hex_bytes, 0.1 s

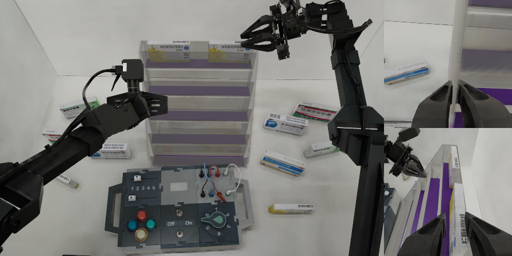R 134 517 551, -93 36 2, 1 -3 100, 21. L -135 647 458, 1 71 70, 100 -1 -1, 4. Camera 862, 0 87 50, 100 0 0

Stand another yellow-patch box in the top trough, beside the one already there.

8367AA7A47F17C180F599800800800800800800FFF
